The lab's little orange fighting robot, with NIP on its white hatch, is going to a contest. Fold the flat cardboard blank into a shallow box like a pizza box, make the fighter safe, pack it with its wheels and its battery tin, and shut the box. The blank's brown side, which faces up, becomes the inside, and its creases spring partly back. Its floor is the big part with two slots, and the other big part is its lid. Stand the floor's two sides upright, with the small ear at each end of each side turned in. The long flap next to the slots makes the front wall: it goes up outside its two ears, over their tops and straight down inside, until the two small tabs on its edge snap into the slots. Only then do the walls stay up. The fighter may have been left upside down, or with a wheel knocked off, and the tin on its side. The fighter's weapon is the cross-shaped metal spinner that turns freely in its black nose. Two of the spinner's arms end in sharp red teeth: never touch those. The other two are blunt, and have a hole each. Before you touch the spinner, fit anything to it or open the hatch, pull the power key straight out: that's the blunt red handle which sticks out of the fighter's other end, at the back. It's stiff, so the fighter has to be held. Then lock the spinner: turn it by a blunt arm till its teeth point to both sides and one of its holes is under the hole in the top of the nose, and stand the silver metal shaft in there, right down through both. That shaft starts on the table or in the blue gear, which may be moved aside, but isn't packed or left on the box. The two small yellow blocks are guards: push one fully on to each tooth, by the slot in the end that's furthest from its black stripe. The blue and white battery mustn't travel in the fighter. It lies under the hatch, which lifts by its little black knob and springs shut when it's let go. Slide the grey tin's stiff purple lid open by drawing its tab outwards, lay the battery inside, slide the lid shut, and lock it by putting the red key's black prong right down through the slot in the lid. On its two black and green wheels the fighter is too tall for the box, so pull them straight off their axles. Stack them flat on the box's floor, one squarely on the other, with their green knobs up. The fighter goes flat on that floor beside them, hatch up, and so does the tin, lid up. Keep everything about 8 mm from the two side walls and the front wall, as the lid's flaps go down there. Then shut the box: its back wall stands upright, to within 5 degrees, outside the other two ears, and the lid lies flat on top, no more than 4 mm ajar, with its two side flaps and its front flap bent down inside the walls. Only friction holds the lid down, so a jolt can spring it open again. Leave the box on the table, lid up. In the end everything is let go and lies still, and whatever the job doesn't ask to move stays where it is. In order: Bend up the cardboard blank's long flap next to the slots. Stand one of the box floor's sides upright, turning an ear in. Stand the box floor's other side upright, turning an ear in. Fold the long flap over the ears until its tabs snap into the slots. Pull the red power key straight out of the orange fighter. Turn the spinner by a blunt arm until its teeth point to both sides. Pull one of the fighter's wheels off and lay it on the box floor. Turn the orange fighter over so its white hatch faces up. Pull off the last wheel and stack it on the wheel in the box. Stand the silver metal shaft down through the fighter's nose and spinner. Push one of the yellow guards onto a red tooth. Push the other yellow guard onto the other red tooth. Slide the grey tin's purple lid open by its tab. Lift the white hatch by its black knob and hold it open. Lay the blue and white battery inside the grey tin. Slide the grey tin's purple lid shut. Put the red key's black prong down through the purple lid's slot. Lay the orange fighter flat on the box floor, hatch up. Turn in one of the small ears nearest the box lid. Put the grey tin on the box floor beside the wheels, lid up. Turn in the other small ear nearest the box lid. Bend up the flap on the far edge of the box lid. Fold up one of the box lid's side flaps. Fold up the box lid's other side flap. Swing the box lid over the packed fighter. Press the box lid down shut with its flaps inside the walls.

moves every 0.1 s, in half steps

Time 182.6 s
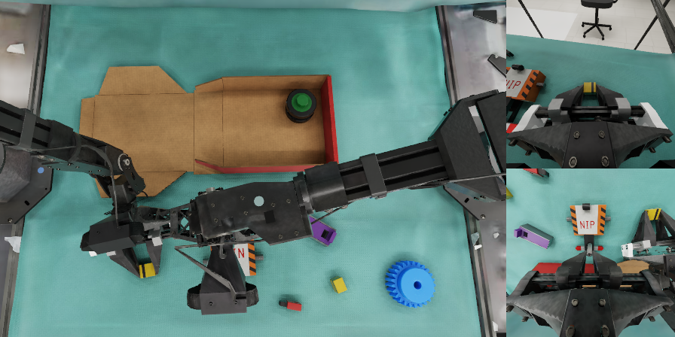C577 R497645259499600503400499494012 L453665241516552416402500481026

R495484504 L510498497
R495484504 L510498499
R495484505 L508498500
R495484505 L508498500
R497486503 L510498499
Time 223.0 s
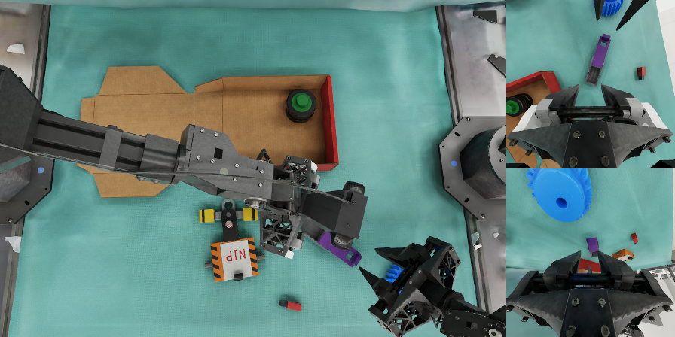C577 R558647245460586532427491432037 L522649262543589489475500403052

R490480486478580510500 L454470449513428486500
R487488489478582510500 L454476447517426485494
R485490492478582510500 L452478455517424487494
R485492490478582510495 L452480464517424487494
R485492490478582510495 L455480467519422486500
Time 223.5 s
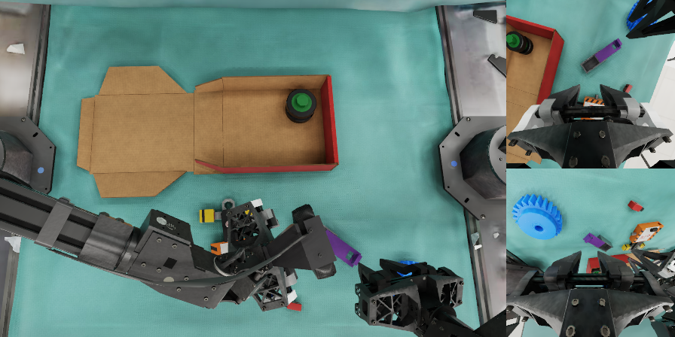C577 R556644241474589538403477490035 L513644250547585525539506408045

R483492490478582510500 L461482465519420486500
R483490490478584510500 L457494464518420489500
R482490488479582512500 L456498463518420489500
R484490488479582512500 L454500463518418489500
R484490488476582511500 L454504461518416491494
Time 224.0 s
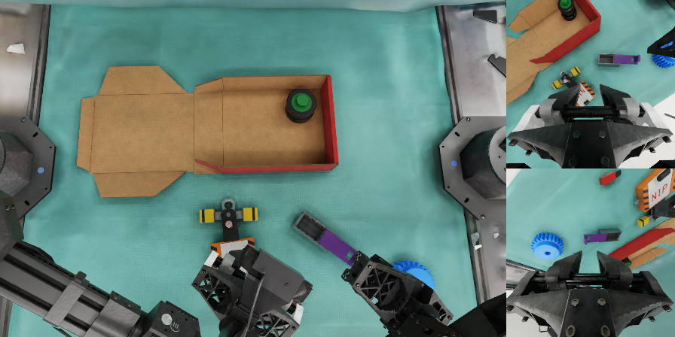C577 R553642239489593536416472547033 L507642243530578555584506446045

R482490486476582511500 L452506462516414491494
R480490489477582513495 L452508462514414490494
R480488489477582513495 L452510464514414490500
R480486487477582513500 L463514473513442494500
R477482486475582515500 L472522481510470499500
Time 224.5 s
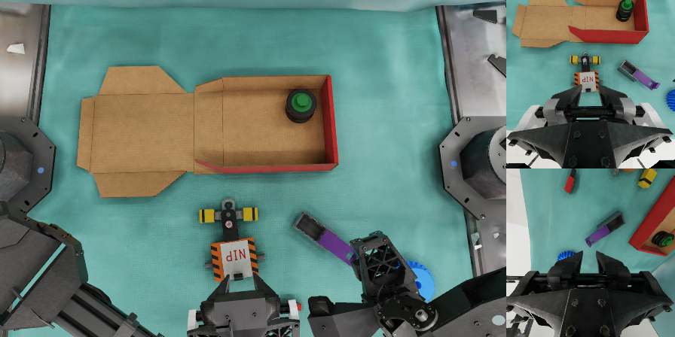C577 R549641238501597525464477591029 L500643236496573569600499506037

R480482487482552511500 L484526488506490500500
R484484488488522508500 L489530491505496503500
R488488489493506504500 L492520494
R489488491495504505500 L493514496
R490488493497504505500 L495506497
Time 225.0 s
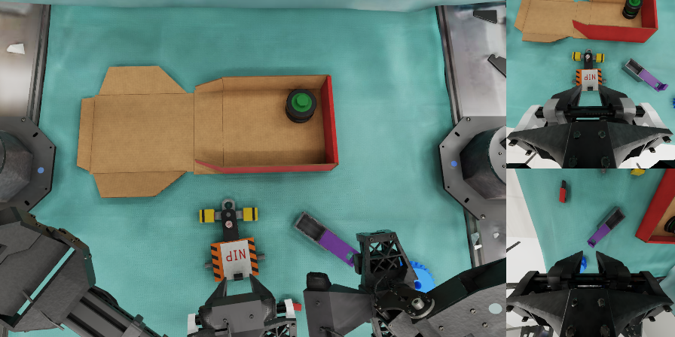C577 R548640237502598518485482597029 L499647235492572569599500511037

R490488493497504505500 L495506495
R490490494 L495506495
R493494498 L493506498
R498496499 L495504497
L495502497
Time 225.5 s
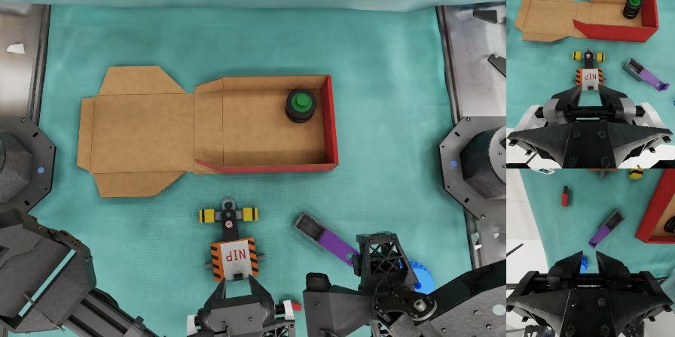C577 R546639236501599517487483598029 L499648235492571570599500511037

hold
hold
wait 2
L501514504
L502526506500496500500
L502532506
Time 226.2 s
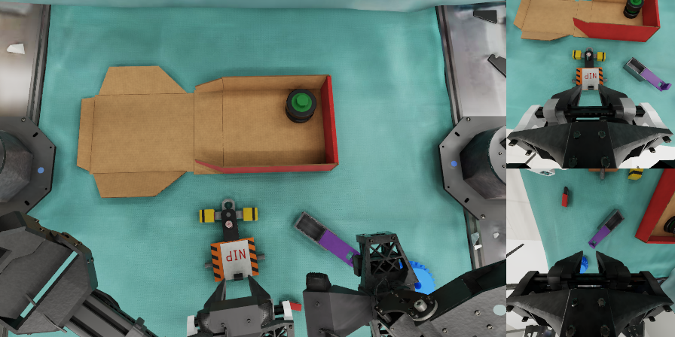C577 R546638236500599517487483598029 L499650234492571570599499512037

L502534506
L502524506
L502520506
L500518506
L502520506
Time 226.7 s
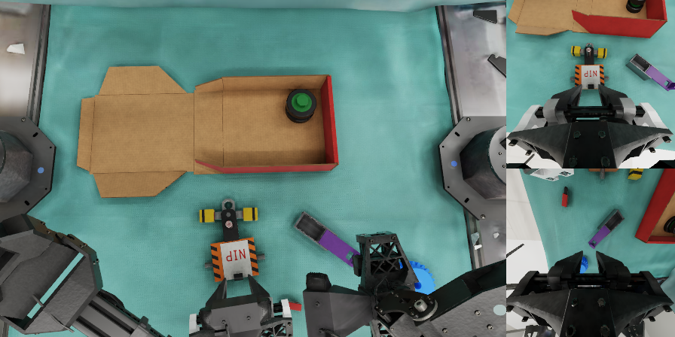C577 R546638236500599517487483598029 L499654234492571570599499512037

L500522506
L502520506
L500520508
L500516506
L500510508
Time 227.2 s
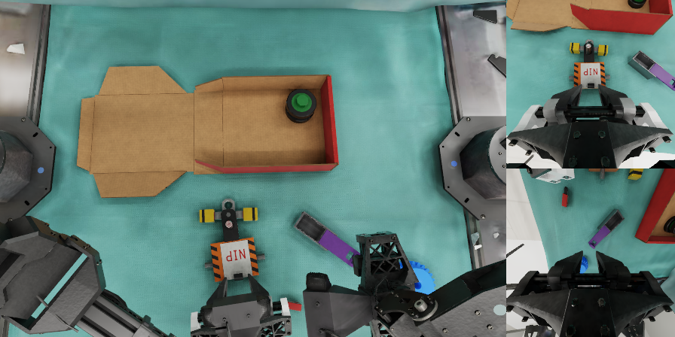C577 R546638236500599517487483598029 L499657234492571570599499512037

L500504508
L500504508
L500504506501496502472
L502502506500496500472
L502500506500498500484
